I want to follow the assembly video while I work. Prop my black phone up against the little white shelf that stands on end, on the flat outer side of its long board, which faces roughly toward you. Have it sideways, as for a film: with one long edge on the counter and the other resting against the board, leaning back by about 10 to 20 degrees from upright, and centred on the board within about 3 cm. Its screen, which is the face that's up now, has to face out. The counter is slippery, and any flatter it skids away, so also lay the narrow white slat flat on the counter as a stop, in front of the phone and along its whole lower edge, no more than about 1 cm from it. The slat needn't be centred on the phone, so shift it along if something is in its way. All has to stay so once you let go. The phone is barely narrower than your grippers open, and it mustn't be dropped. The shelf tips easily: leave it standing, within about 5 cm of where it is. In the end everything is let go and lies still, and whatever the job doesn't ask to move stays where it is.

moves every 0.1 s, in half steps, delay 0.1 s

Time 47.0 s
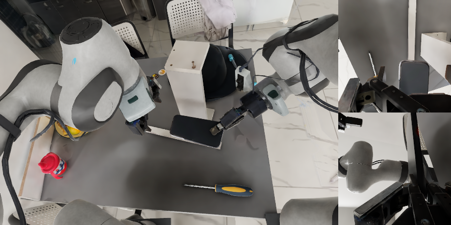C556 R500656326413525457510594533010e560554273 L458634333505599512534487593088e406566215

R499540515539498483490 L436478510
R498544516542500480490 L463484503
R497548520547500478490 L484488498
R496546522549500478490 L493490497
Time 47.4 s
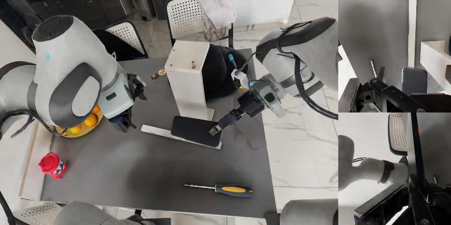C556 R499662329416538462516585550010e559553269 L449632335505599512533486593088e406568213

R493544523551500479490 L494492498
R495542524551500479490 L494490498
R495542524551500479490 L496492499
R497542525548500480490 L498492499
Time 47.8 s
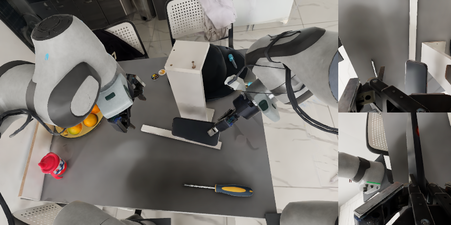C556 R497669332420554473523569568010e556553262 L448631334505599512534487593088e406568213

R497542525548500480490
R499542525550500481490
R498542527551500479490
R499540525551498479490 L504504501
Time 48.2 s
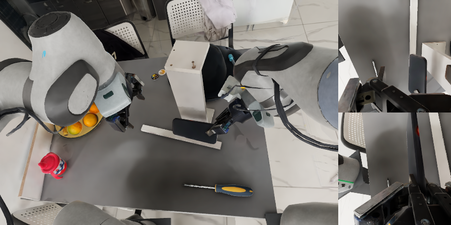C556 R496676336425565487529549582010e554552257 L448630334504599512534488593088e406568213

R498536523547498479490 L502504501
R498530521541498482490 L502504501
R499522519536498484490 L502504501
R501512515526498489490
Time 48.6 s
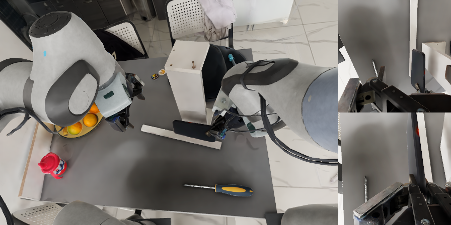C556 R495682339432573502532527591010e553553255 L448630334504599512534488593088e406568213

R501508515521498491490
R500508517520500493490
R497510518523500492490
R496514516523498490490
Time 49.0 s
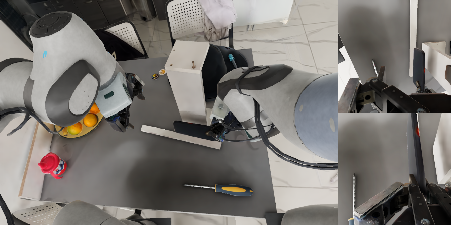C556 R496684341434575511533515593010e552553254 L448630334504599511534488593088e406567213

R495516513521498489490
R494512510514498492490
R495510509508498495490
R496506509
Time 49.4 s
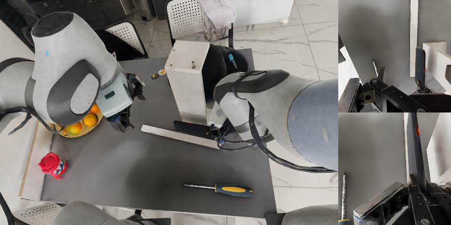C556 R495686341437576516533507594010e552553253 L448631334504599511534488593088e406567213

R496506509
R496506509
R496506509
R495506507
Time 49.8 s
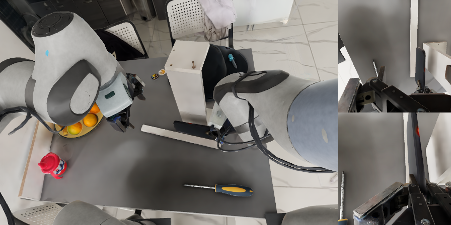C556 R496686342437576517533506594010e552553253 L448631334504599511534488593088e406567213

R493506506
R493504506
R493502506
R495500507
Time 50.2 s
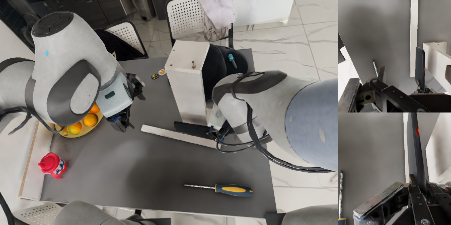C556 R495686342438576517532505595010e551553254 L448631334504599511534488593088e406567213

R498500506
hold
hold
hold
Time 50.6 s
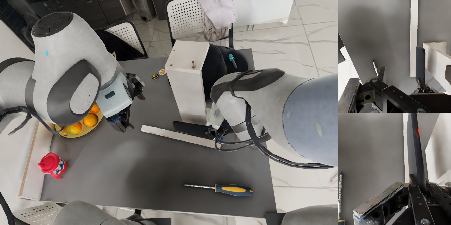C556 R495687342438576517532505595010e551553256 L448631334504599511534488593088e406567213

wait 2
R508514514
R511528528
R515542538
R516554547
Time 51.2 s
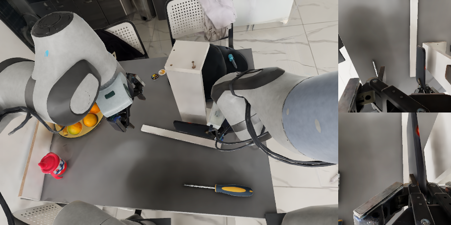C556 R495688344438577518532504595010e551553258 L448631334504599511534488593088e406567213

R513556544
R511554538
R505550526
R502546518
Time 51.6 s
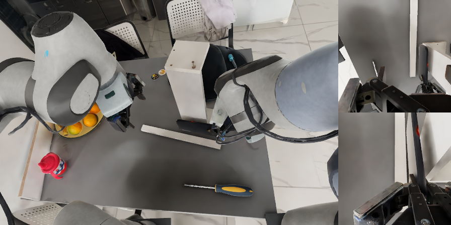C556 R498696349438577517532505595010e552554271 L448631334504599511534488593088e406567213

R500542511
R501536509
R501528509
R503522510495502502490
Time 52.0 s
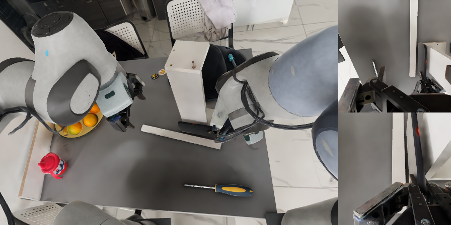C556 R497701349438577517532505595010e552556279 L448631334504599511534488593088e406567213

R503518508490502505490
R503516508484502507490
R502516505482500508490
R499514502477500510490
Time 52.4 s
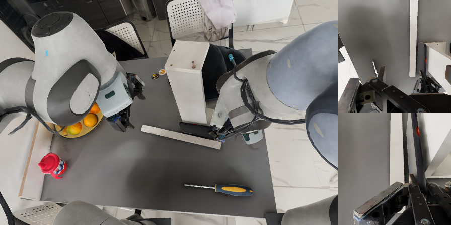C556 R498704350438577515533508594010e552558283 L448631334504599511534488593088e406567213

R497514501477500510490
R496510499482500508490
R497506497487500506490
R499504491490498505490
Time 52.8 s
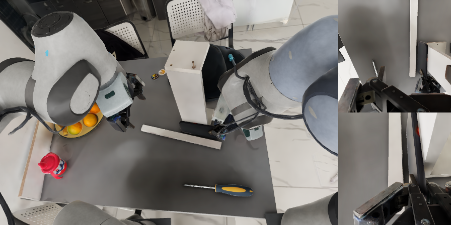C556 R498706352436576510533516593010e553559287 L448631334504599511534488593088e406567213

R498504489490498503490
R499504487492498503490
R499504487492498503490
R500504489492498503490
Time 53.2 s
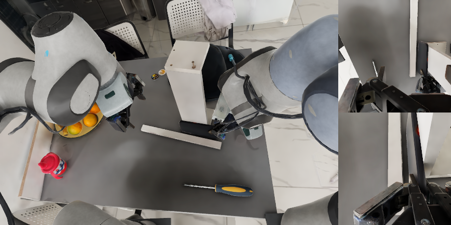C556 R498706352435576509533517593010e553559288 L448631334504599511534488593088e406567213

R500504489495498502490
R501504492
R500504494
R500504494
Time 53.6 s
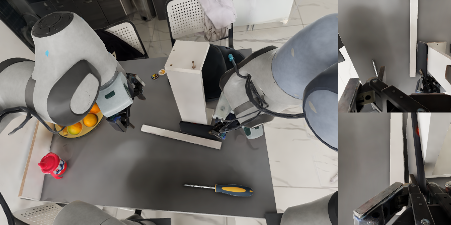C556 R498706351434575507532520593010e554559288 L448631334504599511534488593088e406567213

R500504494
R499506491
R498508489
R498508489
R498508489
R498508489
R498508489
R498508489
R498508489
R498508489
R498508489
R499504491
R499498491
R499498491
R499498491
R499498491
R499498491
R499498491
R499498491
R499498491
R501498492
R501498492
R501498492
R502498494498500499535
R501498496498500499535
R501498496500500500535
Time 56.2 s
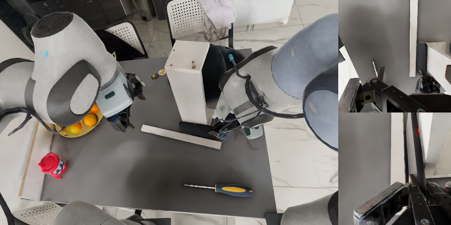C556 R498706351434575506532520593017e554559288 L448631334504599511534488593088e406567213

R502496501502500501522
R502494505503500499509
R502492507
R516480504
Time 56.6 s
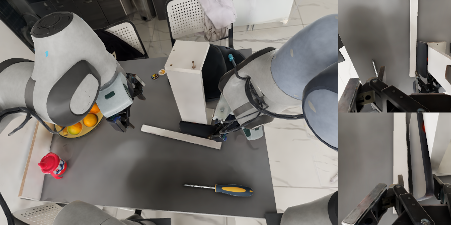C556 R498707349434575505531521592045e554559289 L448631334504599511534488593088e406567213

R529468498
R543456495
R554442489
R569420482
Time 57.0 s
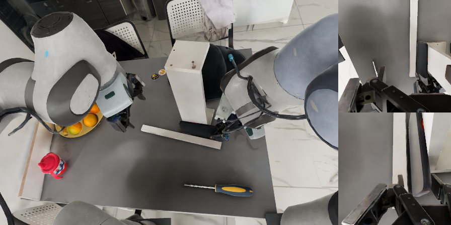C556 R500706349434575504531522593045e555559287 L448631334504599511534488593088e406567213

R583402474
R593378471506504500500
R598360469506504500500
R570386474506504500500
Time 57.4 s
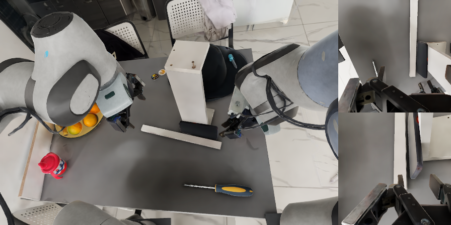C556 R511697347434575503530523593045e556555275 L448631334504599511534488593088e406567213

R542418480506506500500
R517454485506504500500
R504478489
R500486494
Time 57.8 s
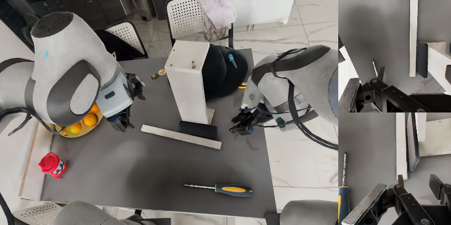C556 R518686345434575505532521592045e556552259 L448631334504599511534488593088e406567213

R500484500
R499484502
R499484502
R499486502
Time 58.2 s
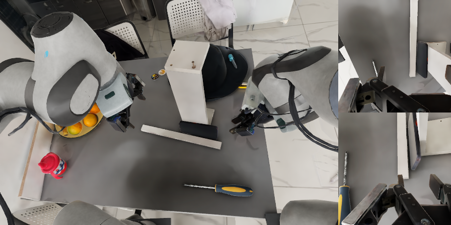C556 R518686344434575505532521592045e555552258 L448631334504599511534488593088e406567213

R498490499
R499496497
R498500495
R497502497
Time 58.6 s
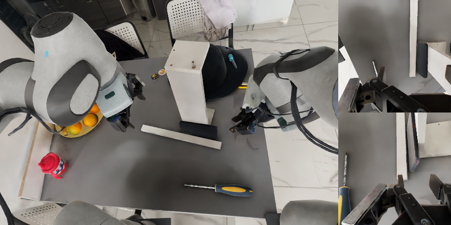C556 R518684345434575507532520593045e555552256 L448631334504599511534488593088e406567213

hold
hold
R500502504
R500502504
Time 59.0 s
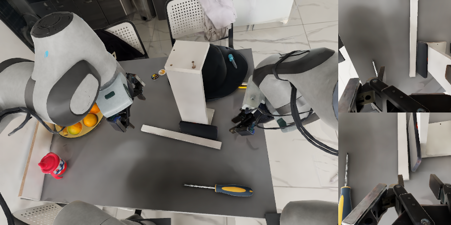C556 R518684344434575506532520593045e555552256 L448631334504599511534488593088e406567213

R500502504
hold
hold
hold
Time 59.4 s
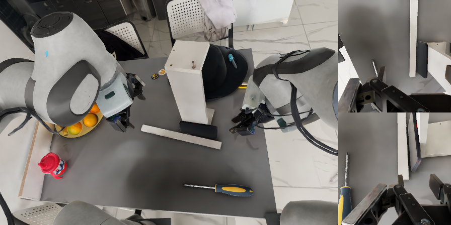C556 R518684344434575506532520593045e555552256 L448631334504599511534488593088e406567213

hold
hold
hold
hold
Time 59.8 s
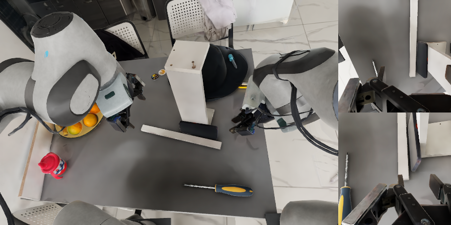C556 R518684344434575506532520593045e555552256 L448631334504599511534488593088e406567213

hold
hold
hold
hold
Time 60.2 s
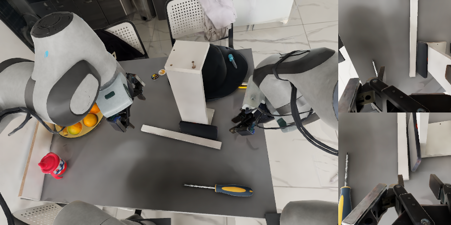C556 R518684344434575506532520593045e555552256 L448631334504599511534488593088e406567213

done
